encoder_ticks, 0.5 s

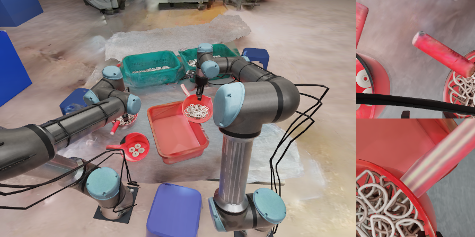R joints 103 -69 83 -104 -90 114, 590 -36 353, 1 -1 -100, 98 -19 1, 8. L joints 74 -109 129 -115 -84 41, 386 370 333, 12 8 -99, 82 55 15, 35. Camera -264 -16 1024, 70 9 -71, 13 -99 0
3222,1266,2987,863,1020,3347,8,2891,806,3512,738,1096,2514,35

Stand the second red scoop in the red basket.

3398,1170,3112,832,1020,3351,0,3106,1130,3219,730,1062,2558,36
